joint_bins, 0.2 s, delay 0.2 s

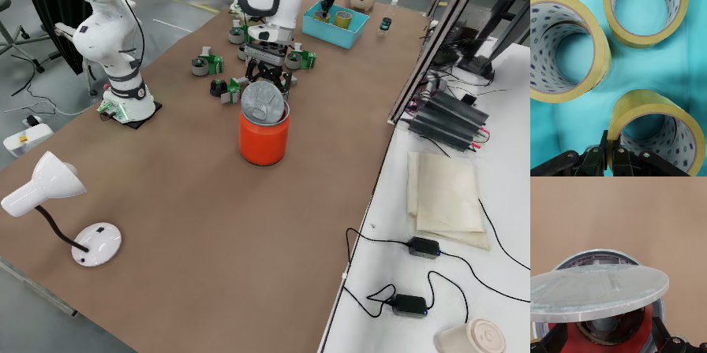R joints 14 6 4 -118 -22 115 118, 534 -433 239, 0 -37 -93, -100 -2 0, 88. L joints 18 2 -9 -150 2 152 18, 425 597 85, 0 0 -100, -16 -99 0, 8. Camera 850 -1141 863, -22 54 -81, 89 45 6

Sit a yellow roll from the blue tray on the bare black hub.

130 128 130 133 129 122 130 255 128 117 128 129 126 117 131 1
